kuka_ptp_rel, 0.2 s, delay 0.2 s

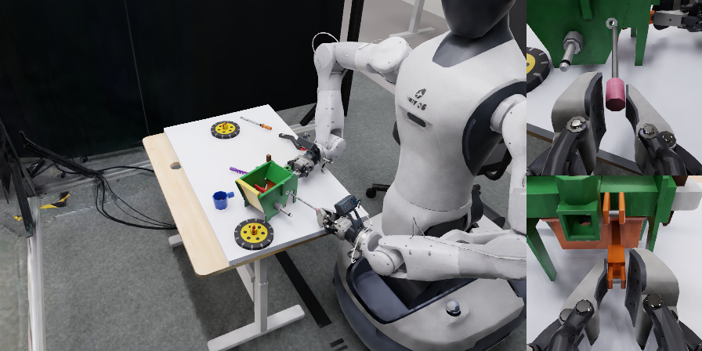R joints -48 -13 -29 -102 -15 20 -64, 340 -294 51, 93 35 -7, 35 -94 -1, 13. L joints 69 -62 -15 -81 64 -9 30, 333 -73 73, 34 -94 1, -94 -34 -1, 15. Camera 880 695 971, -32 -71 -63, -91 41 0

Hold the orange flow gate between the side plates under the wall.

R: PTP_REL {A1 0.53, A2 0.00, A3 0.27, A4 -0.28, A5 -0.01, A6 0.03, A7 0.85}
R: GRIP(0.0)
L: GRIP(0.0)
